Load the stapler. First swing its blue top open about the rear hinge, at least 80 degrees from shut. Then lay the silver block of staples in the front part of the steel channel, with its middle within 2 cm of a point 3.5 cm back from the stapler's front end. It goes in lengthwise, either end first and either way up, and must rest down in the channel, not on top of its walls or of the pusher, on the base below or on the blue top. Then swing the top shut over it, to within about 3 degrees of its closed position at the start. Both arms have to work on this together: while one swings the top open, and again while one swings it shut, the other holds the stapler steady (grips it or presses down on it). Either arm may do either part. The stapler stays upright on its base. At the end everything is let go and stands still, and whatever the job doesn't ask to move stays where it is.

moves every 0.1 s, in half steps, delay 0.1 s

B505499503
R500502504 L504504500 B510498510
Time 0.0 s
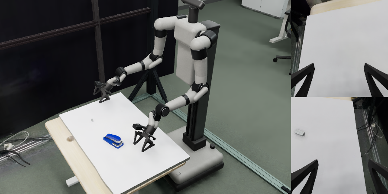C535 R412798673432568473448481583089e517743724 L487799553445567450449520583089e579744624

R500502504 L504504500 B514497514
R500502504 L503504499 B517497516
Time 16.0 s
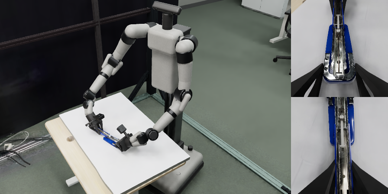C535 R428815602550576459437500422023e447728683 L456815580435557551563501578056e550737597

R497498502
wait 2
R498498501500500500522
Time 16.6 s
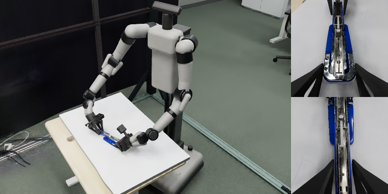C535 R428815602550576459437500422037e447728684 L456815580435557551563501578056e550737597

R503444498
R493440521505510503500
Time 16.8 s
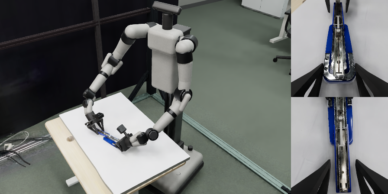C535 R427814602550576459437500423044e447728685 L456815580435557551563501578056e550737597

R482452545512522506500
R475490565516530508500
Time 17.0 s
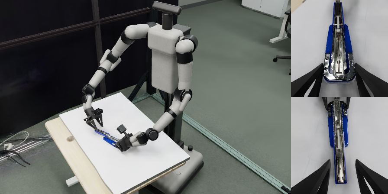C535 R426803602547577458434500425044e444724693 L456815580435557551563501578056e550737597

R475514571517532509500
R475518565517534509500
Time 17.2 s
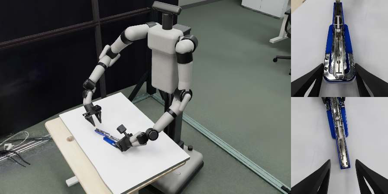C535 R422803609540581458426502433044e442720700 L456815580435557551563501578056e550737597

R475512558515532509500
R468508556513532510500
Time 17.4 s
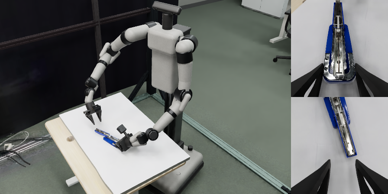C535 R421804615533585459418504442044e442718705 L456815580435557551563501578056e550737597

R465508558514534512500
R470514562516534510500
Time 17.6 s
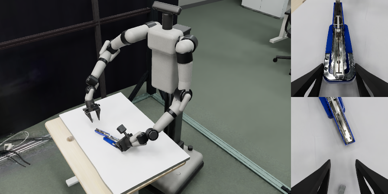C535 R417805620525588459412503452044e442715708 L456815580435557551563501578056e550737597

R473514557515530509500
R483512539509520505500
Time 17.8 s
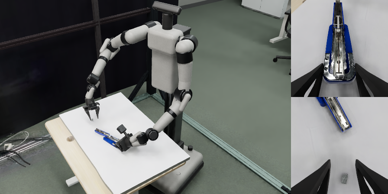C535 R414806626518591462407503463044e442714711 L456815580435557551563501578056e550737597

R487514526504512505500
R487518523504510505500
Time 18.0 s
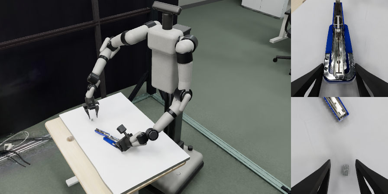C535 R412807630515592463405502468044e442713712 L456815580435557551563501578056e550737597

R489520524505510503500
R487518523504510502500
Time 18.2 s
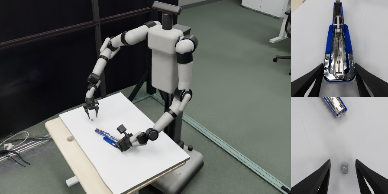C535 R411808631513593464404502471044e442713712 L456815580435557551563501578056e550737597

R488514517502510503500
R490512513502508503500
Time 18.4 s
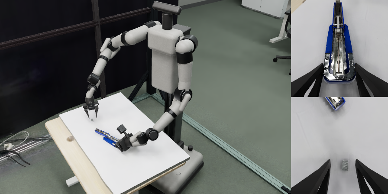C535 R410810633511593465404502473044e443713713 L456815580435557551563501578056e550737597

R493512513501506502500
R493512513501506502500
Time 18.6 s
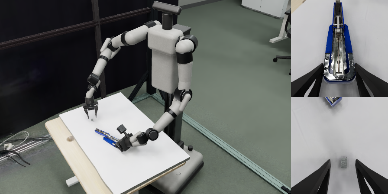C535 R409810635510593466403501475044e443714713 L456815580435557551563501578056e550737597

R494512512501506502500
R495510509500506503500
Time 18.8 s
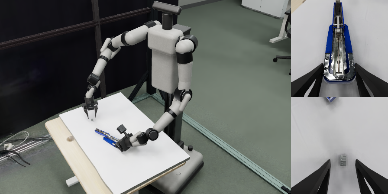C535 R408811636510594466403501476044e443714713 L456815580435557551563501578056e550737597

R495508504
R498506501
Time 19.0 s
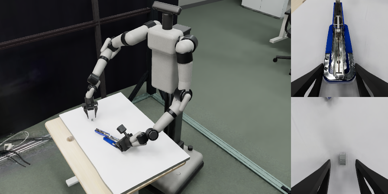C535 R408812637509594466403501478044e443714713 L456815580435557551563501578056e550737597

hold
hold
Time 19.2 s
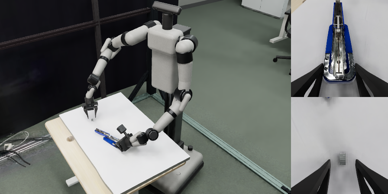C535 R408812637508594466402501478044e443714713 L456815580435557551563501578056e550737597

hold
hold
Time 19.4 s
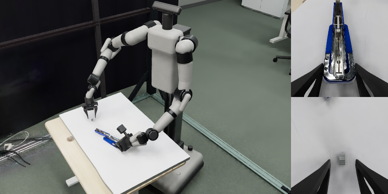C535 R408812637508594466402500478044e443714713 L456815580435557551563501578056e550737597

hold
hold
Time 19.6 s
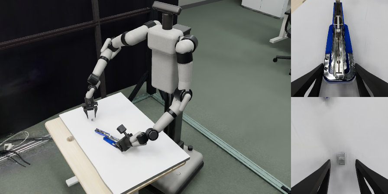C535 R407812637507594466402500479044e443714713 L456815580435557551563501578056e550737597

hold
R503510498500502500491
R502516493501502502491
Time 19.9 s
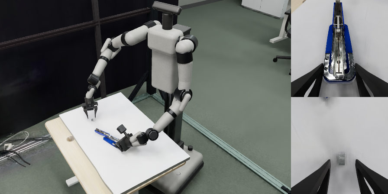C535 R407813637507594466402500479042e444715713 L456815580435557551563501578056e550737597

R504516492501502502495
R504514492
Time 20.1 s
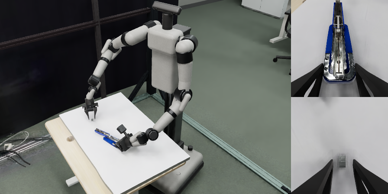C535 R408815636507594466402500480035e444716712 L456815580435557551563501578056e550737597

R497510490
R498508491
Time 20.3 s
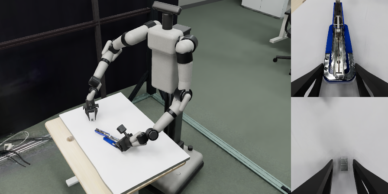C535 R409816636507594466402500481035e445717712 L456815580435557551563501578056e550737597

R502508493
R500510497
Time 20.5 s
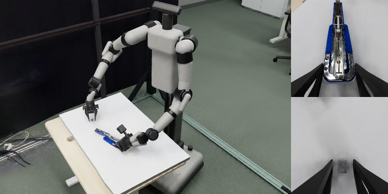C535 R408817635506594466402500481035e445719711 L456815580435557551563501578056e550737597

R500506497
R502504499
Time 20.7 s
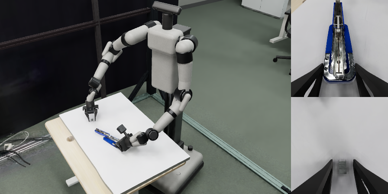C535 R408818635506594466402500482036e445719710 L456815580435557551563501578056e550737597

hold
hold
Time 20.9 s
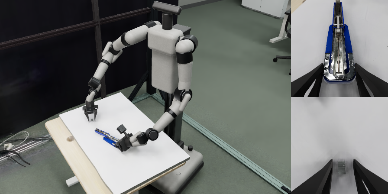C535 R408818635506594466402500481036e445719710 L456815580435557551563501578056e550737597

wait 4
R502502499500500500463
R502502499500500500463
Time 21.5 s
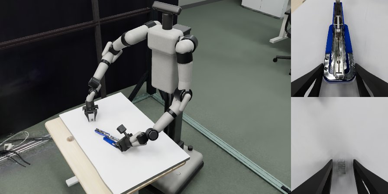C535 R408818635506594466402500481036e445719710 L456815580435557551563501578056e550737597

R500502500501500502478
R501506504501500502490
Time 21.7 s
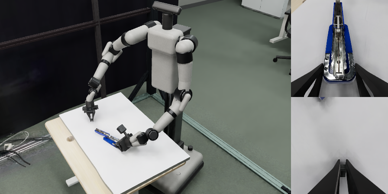C535 R408817634506594465402500481010e445719710 L456815580435557551563501578056e550737596

R504502502500500500488
R503502500500500500488
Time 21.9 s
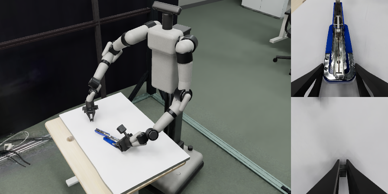C535 R408818634506594466402499481012e445719710 L456815580435557551563501578056e550737597

R504502502500500500488
R504476502499496498490
R504448502498494497490
R503438498491482495490
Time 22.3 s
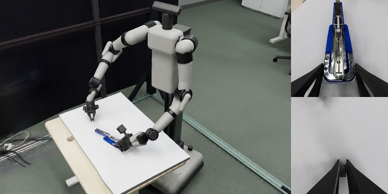C535 R410816635507594465402500480012e445718711 L456815580435557551563501578056e550737597

R493440495488472494490
R521458475488470491490
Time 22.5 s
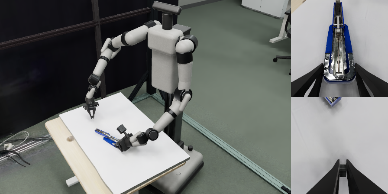C535 R409810634511592463404500473012e443713714 L456815580435557551563501578056e550737597

R549470459489472489490
R548476452488478491490
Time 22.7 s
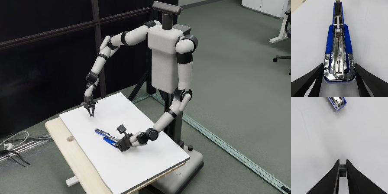C535 R411807633516591461406502465012e442711714 L456815580435557551563501578056e550737596

R547480453491482495490
R550482448492482493490
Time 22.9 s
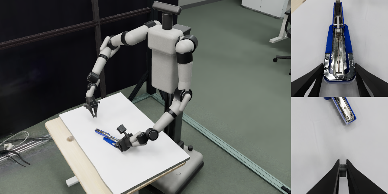C535 R415806629521589459409502459012e442712714 L456815580435557551563501578056e550737596

R560482440491480492490
R557480440489482493490
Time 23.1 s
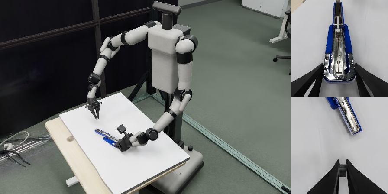C535 R419805626524588459411503455012e442713713 L456815580435557551563501578056e550737596

R555480441491482495490
R557480443491482495490
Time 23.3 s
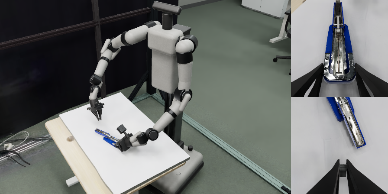C535 R425804619528586457414503449012e443715711 L456815580435557551563501578056e550737597

R558480441491482495490
R558480441491482495490
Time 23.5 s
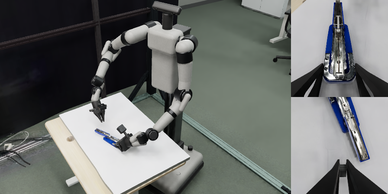C535 R430803615531585457416503445012e443717709 L456815580435557551563501578056e550737597

R557480443491482492490
R555478441491480492490
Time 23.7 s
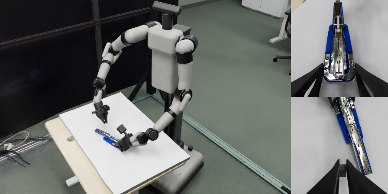C535 R435803610534583456419502441012e444719707 L456815580435557551563501578056e550737597

R554480442491482495490
R552482446491482495490
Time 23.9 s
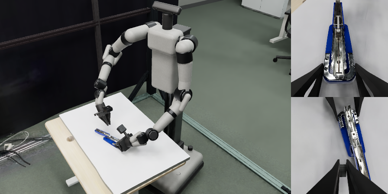C535 R442801603540580456424502435012e445722703 L456815580435557551563501578056e550737597

R555486447492482493490
R549490446493484495490
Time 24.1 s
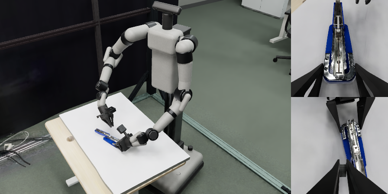C535 R446800599543579456427501432012e446723701 L456815580435557551563501578056e550737597

R544490450493484495490
R531490465495488497490
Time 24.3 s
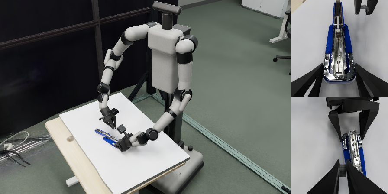C535 R452800593547577457431501427012e447726697 L456815580435557551563501578056e550737597

R515500470496492498490
R510510474499494498490
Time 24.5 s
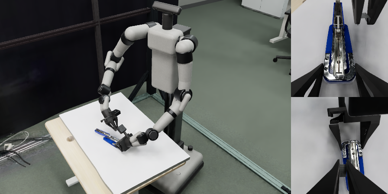C535 R454799591549576457433500426012e448727694 L456815580435557551563501578056e550737597

R510512477500494497490
R511504479498494497490
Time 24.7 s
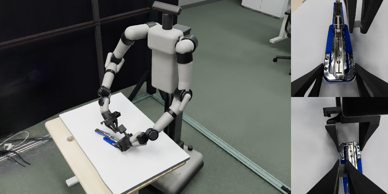C535 R455802588549576457434500425012e449729691 L456815580435557551563501578056e550737597

R505502481496494498490
R506502485
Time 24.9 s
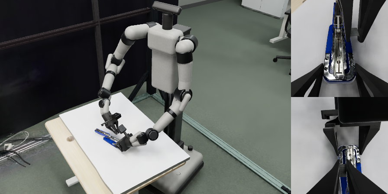C535 R456803586550575457435500424012e449730689 L456815580435557551563501578056e550737597

R504502486
R504500486500494500490
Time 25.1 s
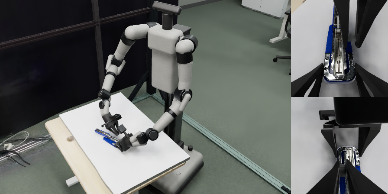C535 R456804585551575456435499424012e450731688 L456815580435557551563501578056e550737597

R504502486499494498490
R505500491
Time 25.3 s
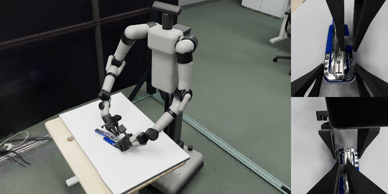C535 R456804584551575457436499423012e450731686 L456815580435557551563501578056e550737597

R503496498
R500494500
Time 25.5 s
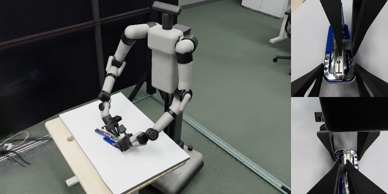C535 R457805583551574457436499423012e451731685 L456815580435557551563501578056e550737597

R500494500
R500494500
R500494500
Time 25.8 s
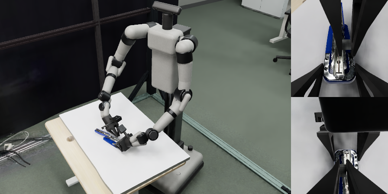C535 R457805583552574457437499423012e451731685 L456815580435557551563501578056e550737597

R499494498
R499496498
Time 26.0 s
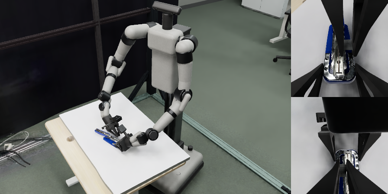C535 R457805583552574457437500422012e451731685 L456815580435557551563501578056e550737597

hold
hold
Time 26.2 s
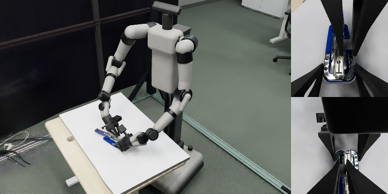C535 R457805583552574458437500422012e451731685 L456815580435557551563501578056e550737597

hold
R498510497
R496518495
R495520494
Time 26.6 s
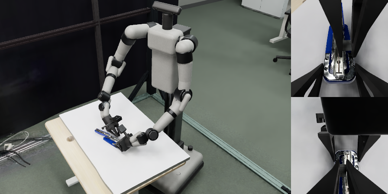C535 R457805582553574458438499422012e451731684 L456815580435557551563501578056e550737597

R492514493
R493510491
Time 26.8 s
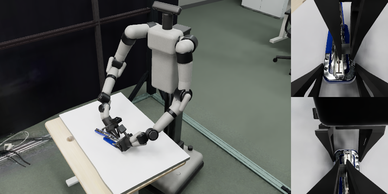C535 R457807582553574458438500422012e452732683 L456815580435557551563501578056e550737597

R492512493
R492514496
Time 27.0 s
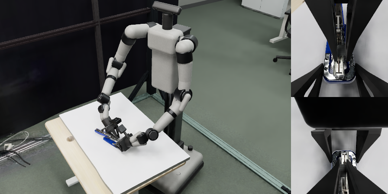C535 R456807581553573457438499421011e452732681 L456815580435557551563501578056e550737597

R489512496
R491510495
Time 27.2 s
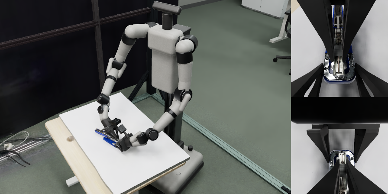C535 R455808580552574457438499422011e452732680 L456815580435557551563501578056e550737597

R495506497
R495504497
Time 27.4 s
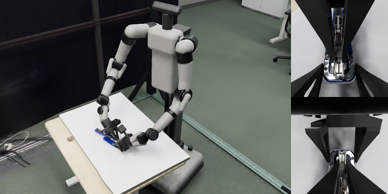C535 R455809580553574458438500421011e452733679 L456815580435557551563501578056e550737597

R495502497
R495502497
